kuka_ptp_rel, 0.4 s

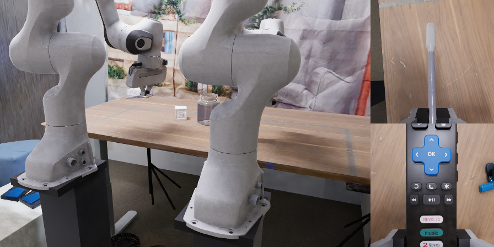R joints 4 10 -3 -139 -1 150 -60, 499 -242 153, 2 -2 -100, 95 30 1, 41. L joints 20 -1 -24 -152 20 150 -56, 425 233 161, 3 18 -98, 98 -19 0, 6. Camera -679 -429 417, 88 39 -29, 40 -92 0

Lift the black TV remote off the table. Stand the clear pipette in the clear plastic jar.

R: PTP_REL {A1 -3.20, A2 -4.09, A3 -3.56, A4 0.21, A5 -0.39, A6 -4.09, A7 2.75}
R: GRIP(0.0)
L: PTP_REL {A1 -2.54, A2 7.00, A3 0.72, A4 14.91, A5 -28.39, A6 -7.41, A7 2.35}
L: GRIP(0.0)
